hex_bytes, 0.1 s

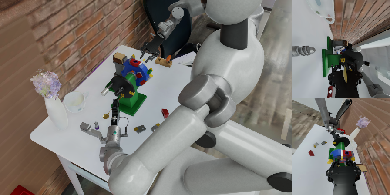R -9 759 956, -59 45 -67, -80 -41 43, 25. L -139 887 781, 1 -7 100, -4 -100 -6, 20. Camera 983, 0 73 68, 100 0 0

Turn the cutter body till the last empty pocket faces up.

801804822800800800A427FC7FD81E800800800B94
